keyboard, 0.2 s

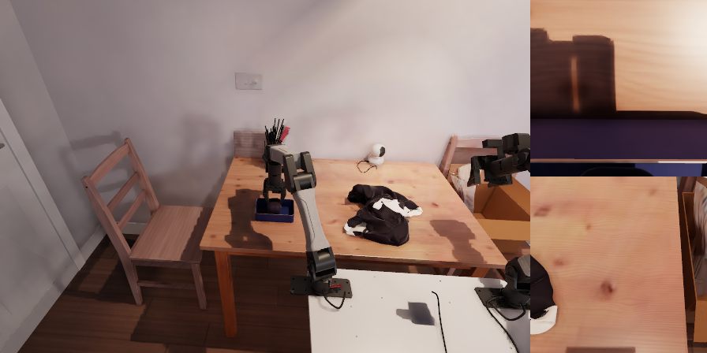R 812 619 879, 3 69 72, 100 0 -4, 74. L 42 800 979, 1 100 -3, 100 -1 -6, 48. Camera 852, 0 55 83, 100 0 0

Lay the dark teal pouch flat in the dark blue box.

L> r1 x6
